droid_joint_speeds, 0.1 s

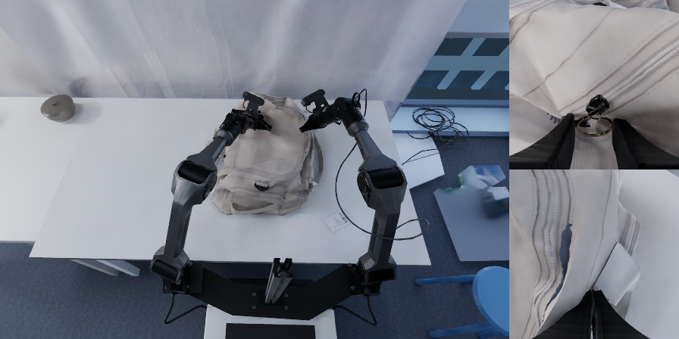R joints 11 122 -109 18 55 -32, 517 -146 154, 43 31 -85, 58 -81 0, 0. L joints -24 128 -107 -6 24 10, 570 49 122, 69 -29 -67, -45 -89 -8, 27. Camera -148 43 945, 51 1 -86, 1 -100 -1

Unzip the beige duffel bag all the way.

[0.00, 0.04, 0.00, 0.01, -0.03, -0.02, 1.00, 0.03, -0.19, 0.34, -0.08, -0.16, 0.10, 1.00]
